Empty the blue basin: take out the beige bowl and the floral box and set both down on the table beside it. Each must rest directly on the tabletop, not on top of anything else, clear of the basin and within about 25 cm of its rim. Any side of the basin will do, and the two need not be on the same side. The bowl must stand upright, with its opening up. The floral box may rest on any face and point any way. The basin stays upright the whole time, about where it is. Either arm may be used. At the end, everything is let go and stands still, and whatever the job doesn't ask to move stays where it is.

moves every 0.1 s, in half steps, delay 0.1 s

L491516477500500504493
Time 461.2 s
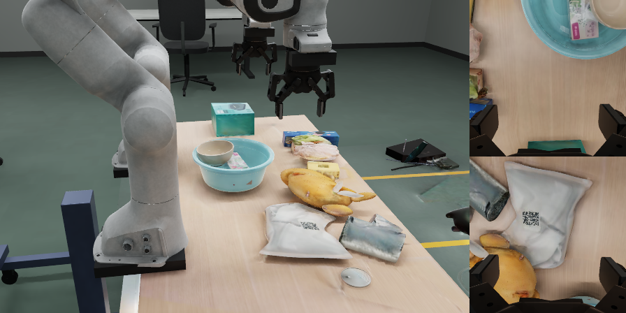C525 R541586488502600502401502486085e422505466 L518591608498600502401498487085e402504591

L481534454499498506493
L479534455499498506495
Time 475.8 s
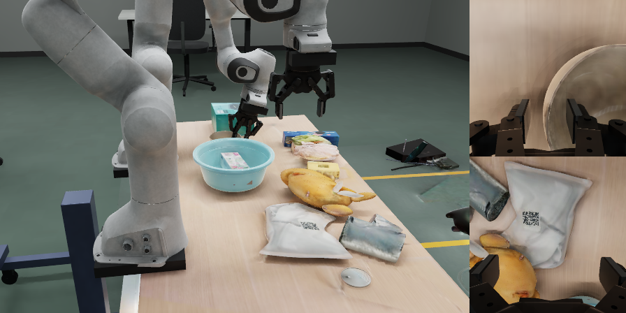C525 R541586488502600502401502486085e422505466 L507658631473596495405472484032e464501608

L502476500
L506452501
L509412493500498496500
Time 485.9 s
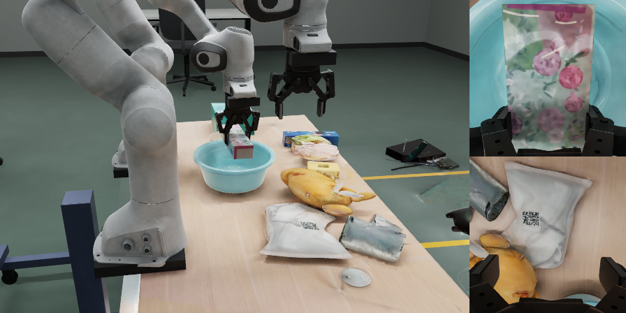C525 R541586488502600502401502486085e422505466 L505632565500600501403500476051e415500590

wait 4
L510488521500498500490
L521476543
L532470568500494500490
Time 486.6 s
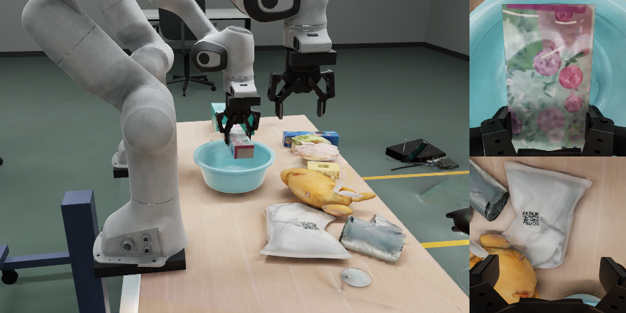C525 R541586488502600502401502486085e422505466 L506632566500600501403500476051e415500590

L538464587
L540466593500496502490
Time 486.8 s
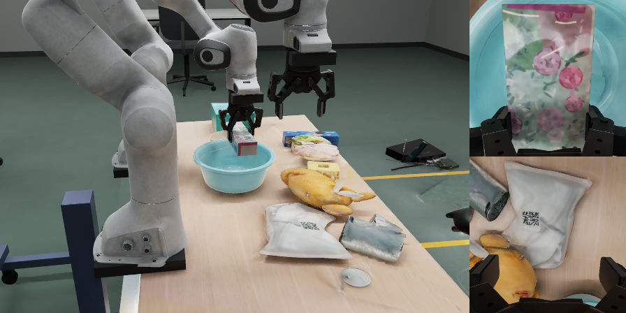C525 R541586488502600502401502486085e422505466 L510630571500600501404500473051e415499590

L537472595500496502490
L537478595
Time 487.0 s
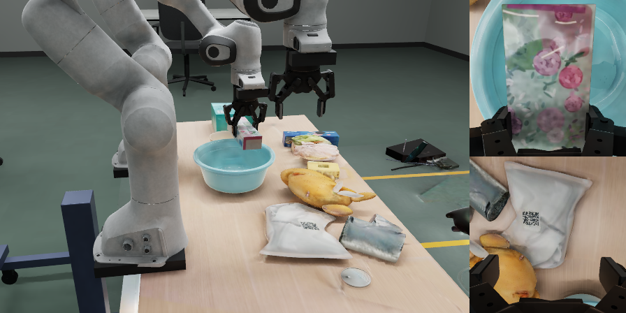C525 R541586488502600502401502486085e422505466 L513628578500600501404500472051e416499590

L536486593500498502490
L538492593500498502490
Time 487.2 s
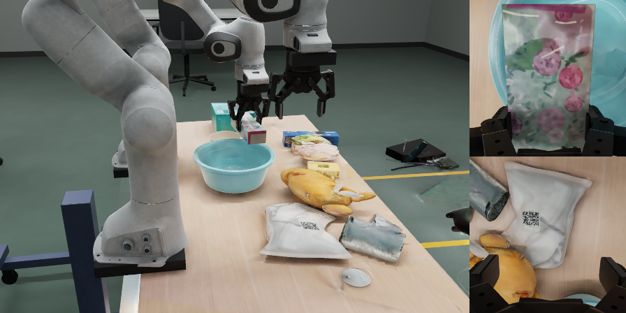C525 R541586488502600502401502486085e422505466 L515627583501600501404501471051e416499589

L540496593500496504490
L542500591
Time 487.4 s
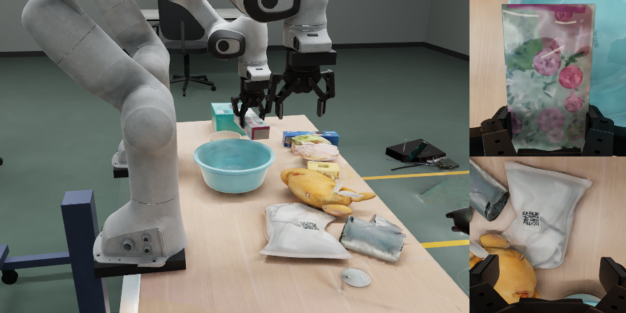C525 R541586488502600502401502486085e422505466 L518626591501600501405501469051e419498589

L544506592500498504490
L546512592498498502490
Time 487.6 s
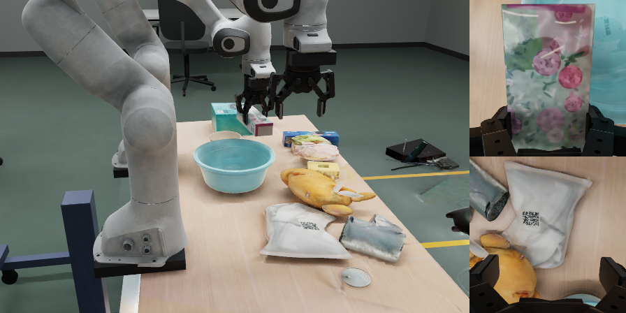C525 R541586488502600502401502486085e422505466 L521626597500600501405500468051e423498589

L548514590498498502490
L546530588500498502490
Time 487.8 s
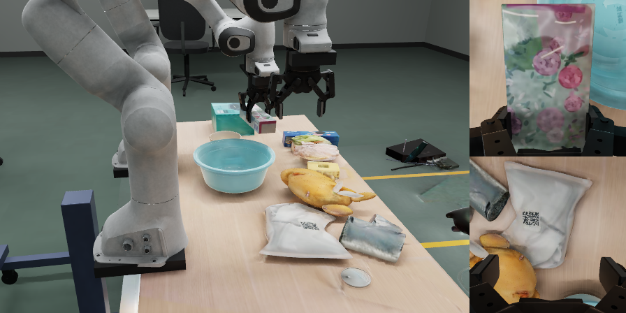C525 R541586488502600502401502486085e422505466 L524626604500600501406500466051e428497591

L545544584500498500490
L541554577
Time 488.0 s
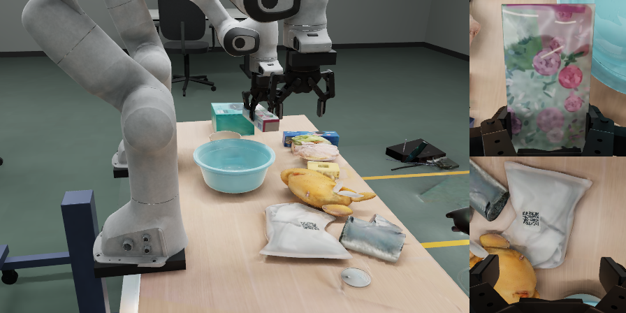C525 R541586488502600502401502486085e422505466 L526628608500600501406500465051e432496592

L533574562498498502490
L527586549
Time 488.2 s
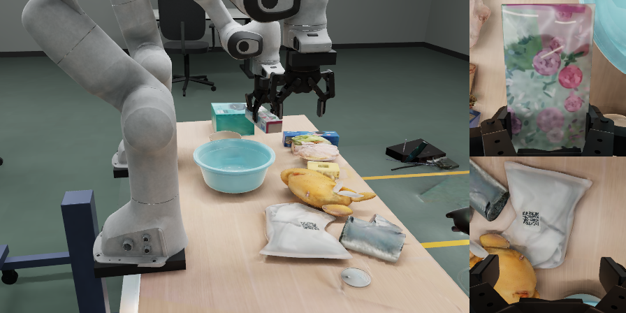C525 R541586488502600502401502486085e422505466 L529632613500600501407500464051e439496594

L524592539500498502490
L517596526
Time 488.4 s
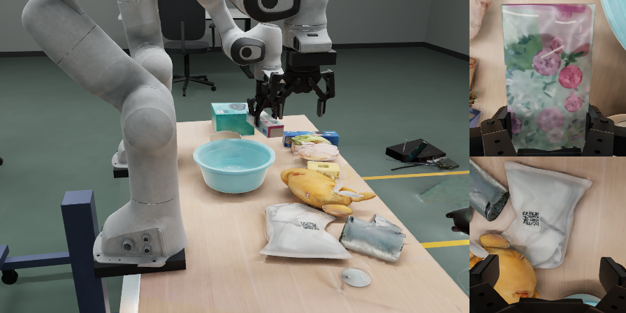C525 R541586488502600502401502486085e422505466 L531639617499600500407499463051e449497598

L514592518
L511582513
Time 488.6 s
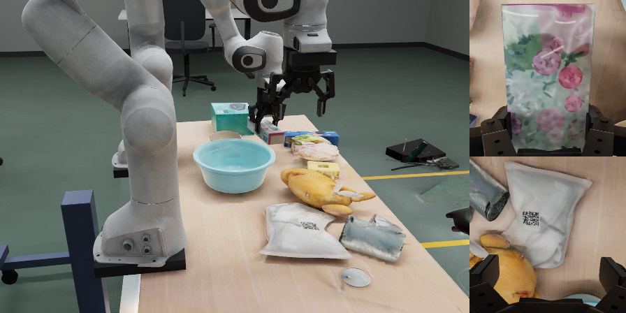C525 R541586488502600502401502486085e422505466 L531644618499600500407499464051e455498600

L509568511
L509546511
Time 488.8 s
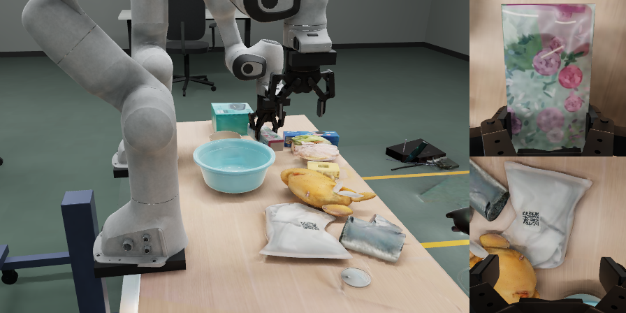C525 R541586488502600502401502486085e422505466 L531651618498600500407498464051e461500602

L509536511
L509528511
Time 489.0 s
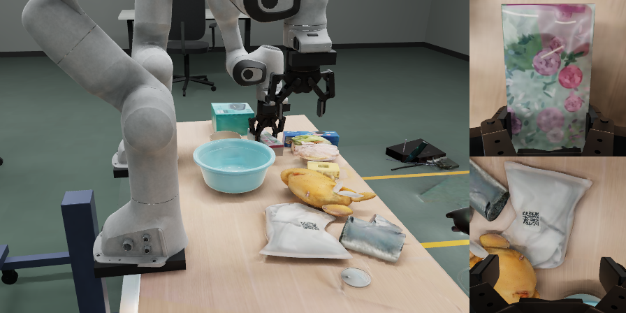C525 R541586488502600502401502486085e422505466 L531655618498600500407498464051e466501604

L507524511
L505522511
